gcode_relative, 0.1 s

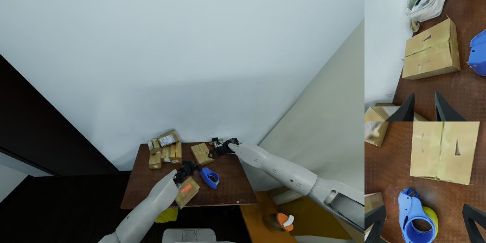R 569 -182 206, 20 38 -90, 43 -86 -27, 89. L 516 -23 179, 66 -54 -52, -72 -27 -64, 22. Base. Camera 156 61 932, 74 0 -67, 0 -100 0

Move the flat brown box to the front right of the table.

T2 G91 G1 X0.0 Y0.0 Z0.0 A0.0 B0.0 C0.0 S23.0
M100 (base) 4.6 0.4 0.0
